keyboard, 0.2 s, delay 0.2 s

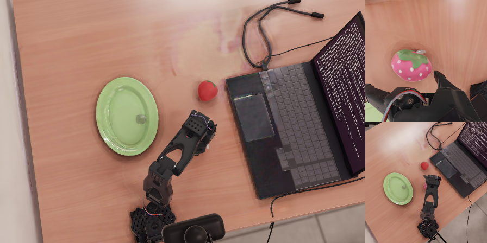R 31 1373 463, -7 99 -10, 8 -10 -99, 92. Camera 1423, 0 93 36, 100 0 0

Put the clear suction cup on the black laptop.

> a25 f2 w15 i1 l1 x18
